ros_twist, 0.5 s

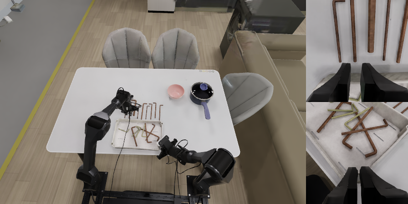R 203 -80 54, 48 50 -72, 72 -69 0, 2. L 422 149 54, 2 -1 -100, -10 -100 1, 14. Camera -140 -42 1045, 56 2 -83, 4 -100 0

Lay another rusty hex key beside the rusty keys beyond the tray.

right_twist: {linear: {x: 0.000, y: 0.000, z: 0.000}, angular: {x: 0.00, y: 0.00, z: 0.00}}
right_gripper: {position: 0.003}
left_twist: {linear: {x: -0.082, y: -0.117, z: 0.002}, angular: {x: 0.01, y: 0.04, z: -0.29}}
left_gripper: {position: 0.013}
